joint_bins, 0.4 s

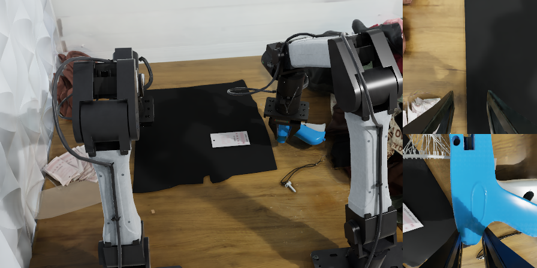R joints 13 115 82 -58 0 32, 355 -149 46, -2 -1 -100, -32 -95 1, 28. L joints -2 103 64 -22 1 1, 421 213 69, 47 -3 -88, -5 -100 0, 44. Camera -444 143 869, 71 -8 -70, -11 -99 0

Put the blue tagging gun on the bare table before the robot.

128 128 130 126 128 128 30 128 128 128 128 128 128 113
